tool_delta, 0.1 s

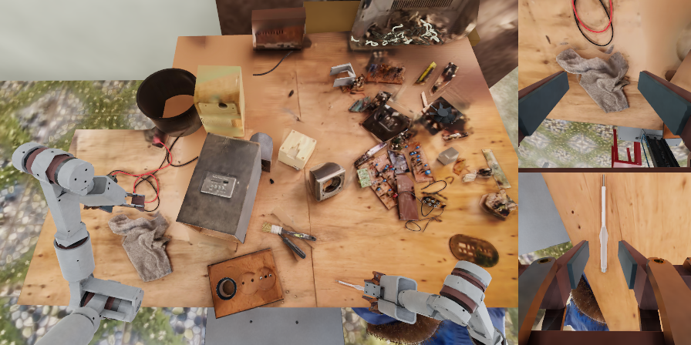R 298 762 -63, -1 100 1, 27 -1 96, 35. L -371 635 146, -8 100 -2, 100 8 5, 75. Camera 814, -2 93 37, 100 2 0

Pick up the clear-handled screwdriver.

R496500523501499501498 L461493539524501489486
